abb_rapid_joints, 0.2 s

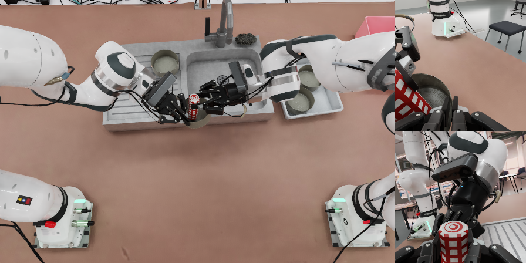R joints 46 22 -4 -129 117 105 -142, 320 51 238, -18 98 -4, 97 17 -19, 38. L joints -14 11 -26 -137 -70 122 138, 266 73 190, -47 -71 -52, -83 56 0, 9. Camera -99 33 1037, 36 1 -93, 0 -100 -1
T_ROB_R: MoveAbsJ [45.7,22.2,-3.8,-129.2,117.5,105.2,-142.0], vmax, fine, tool0;
T_ROB_R: g_MoveTo 38.4;
T_ROB_L: MoveAbsJ [-13.8,10.6,-25.9,-136.7,-70.4,122.0,138.4], vmax, fine, tool0;
T_ROB_L: g_MoveTo 9.1;

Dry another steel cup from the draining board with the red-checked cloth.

T_ROB_R: MoveAbsJ [44.6,24.1,-5.4,-126.9,114.7,104.7,-140.4], vmax, fine, tool0;
T_ROB_R: g_MoveTo 0.0;
T_ROB_L: g_MoveTo 0.0;
